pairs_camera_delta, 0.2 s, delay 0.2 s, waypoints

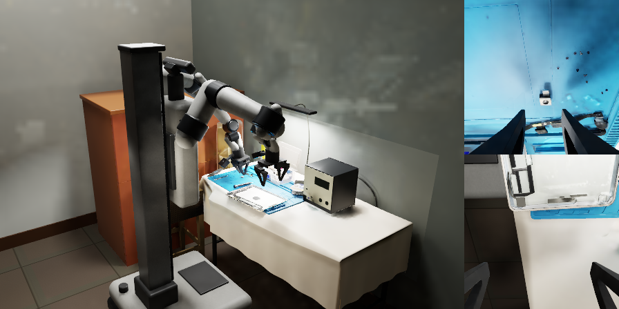R 161 108 1709, 1 94 34, 82 -21 54, 89. L 50 87 2096, 18 88 44, -54 -28 80, 32. Camera 832, 0 -94 -34

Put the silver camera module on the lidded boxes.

R: grip=-1 | L: position x=-1 y=+0 z=+2 rotation rx=+0.3 ry=+0.3 rz=+0.6 grip=+1
